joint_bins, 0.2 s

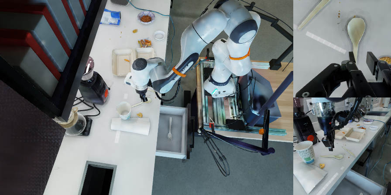R joints 37 7 -14 -128 2 136 -5, 495 216 74, 0 0 -100, -45 90 0, 27. Camera 407 732 1114, 5 -45 -89, -100 -9 -1

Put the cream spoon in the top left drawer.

128 128 128 128 128 128 128 79
